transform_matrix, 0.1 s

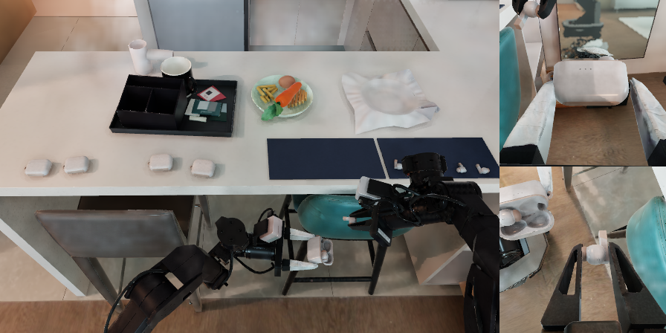R 389 -219 77, 23 63 -74, 95 -30 4, 23. L 338 -131 31, -7 -100 6, -100 7 1, 59. Camera 1 2 749, 62 1 -79, 4 -100 1
right matrix: 0.201 0.952 0.233 0.389 0.718 -0.305 0.626 -0.219 0.667 0.041 -0.744 0.077; gripper: 0.023
left matrix: 0.018 -0.997 -0.070 0.338 0.059 0.071 -0.996 -0.131 0.998 0.014 0.061 0.031; gripper: 0.059

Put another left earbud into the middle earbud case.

right matrix: 0.149 0.975 0.165 0.366 0.759 -0.220 0.613 -0.208 0.634 0.034 -0.772 0.078; gripper: 0.000
left matrix: 0.019 -0.997 -0.070 0.339 0.059 0.071 -0.996 -0.131 0.998 0.014 0.060 0.031; gripper: 0.019
